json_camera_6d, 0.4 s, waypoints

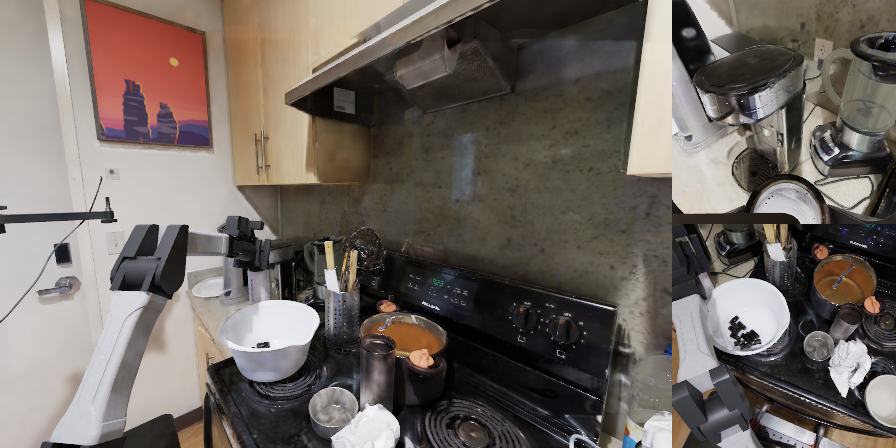R -274 153 949, 13 21 97, 99 3 -14, 66. Camera 530, -1 -99 -14
{"arm": {"position": [-0.274, 0.153, 0.949], "rotation": [0.063, -0.976, 0.207, 0.989, 0.034, -0.142], "gripper": 0.066}}

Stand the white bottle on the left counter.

{"arm": {"position": [-0.262, 0.214, 0.964], "rotation": [0.051, -0.966, 0.252, 0.991, 0.018, -0.132], "gripper": 0.026}}
